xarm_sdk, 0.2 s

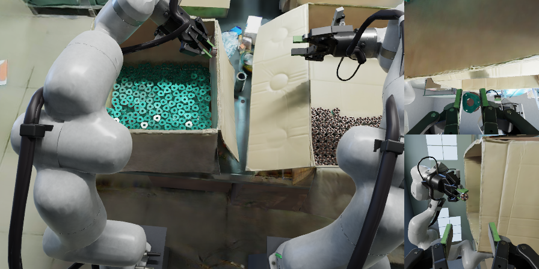R 615 -207 411, 1 98 -18, 3 -18 -98, 57. L 589 59 388, -20 -72 -66, 97 -25 -2, 30. Camera -18 38 1163, 38 2 -92, 8 -100 1
right.set_servo_cartesian([615.5, -207.3, 410.8, -100.2, -2.0, -0.5])
right.set_gripper_position(531)
left.set_servo_cartesian([588.7, 59.4, 387.6, -177.9, 48.8, 77.0])
left.set_gripper_position(280)

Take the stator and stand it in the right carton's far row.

right.set_servo_cartesian([605.4, -142.8, 421.9, -94.8, 0.4, 0.0])
right.set_gripper_position(525)
left.set_servo_cartesian([605.6, -2.4, 410.9, -182.2, 58.7, 72.0])
left.set_gripper_position(0)
